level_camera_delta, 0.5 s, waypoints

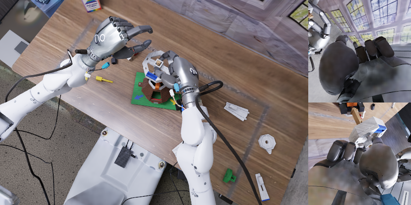R 16 638 285, -65 65 40, -52 2 -86, 23, tips -35 -150 236, -34 -183 238, -13 -152 139, 9 -147 136, 26 -157 126. L -14 529 326, 90 26 36, 12 -92 37, 24, tips -35 142 237, -34 174 237, -12 143 142, 9 141 144, 23 151 131. Camera 956, 0 97 23, 100 0 0

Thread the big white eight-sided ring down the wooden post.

R501518499499500500477t500500500i500500500 L500500500500500500499t500500500i500499500
